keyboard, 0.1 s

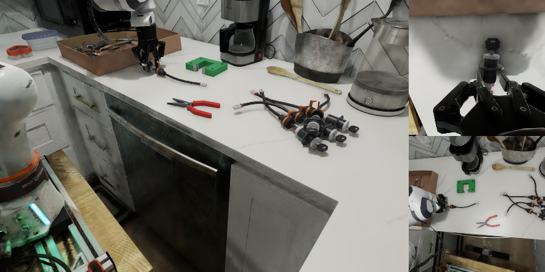R -214 375 1002, 1 100 -1, 72 0 69, 41. Camera 392, -1 58 81, 100 2 0

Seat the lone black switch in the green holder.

> x40
